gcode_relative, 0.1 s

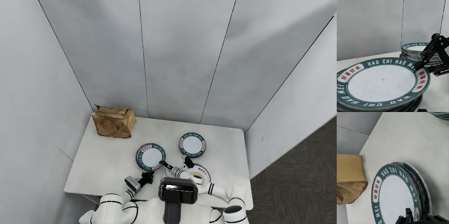R 345 82 85, 49 61 -63, -31 -55 -77, 18. L 293 137 35, 76 -55 -35, -59 -81 0, 0. Camera -94 24 1387, 54 3 -84, 8 -100 2

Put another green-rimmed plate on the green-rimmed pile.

T1 G91 G1 X-0.3 Y0.6 Z0.2 A0.6 B-0.1 C-0.3 S0.0
